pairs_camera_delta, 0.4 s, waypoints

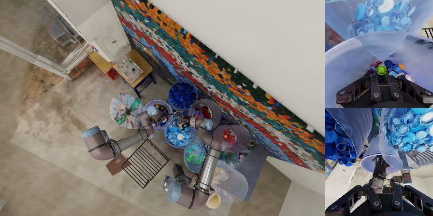R 80 80 1213, -82 -12 55, -12 99 3, 59. L 6 94 1422, 28 24 93, -69 73 1, 29. Camera 1569, 0 -9 -100

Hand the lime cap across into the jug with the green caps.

R: position x=-34 y=-11 z=+1 rotation rx=+2.0 ry=-2.0 rz=-4.8 grip=-1 | L: position x=-18 y=-16 z=-75 rotation rx=+8.8 ry=+17.9 rz=+21.5 grip=-29
